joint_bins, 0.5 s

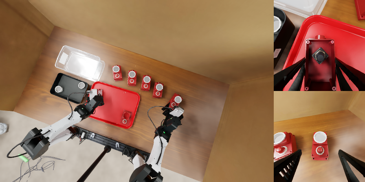R joints -20 95 47 14 -1 -2, 428 -393 112, 78 -24 -57, -29 -96 0, 93. L joints -22 89 40 -18 -22 -42, 308 180 35, 47 19 -87, 38 -93 0, 67. Camera 365 -132 944, 10 4 -99, 34 -94 0

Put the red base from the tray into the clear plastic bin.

128 128 128 128 128 128 255 127 104 152 89 128 128 70
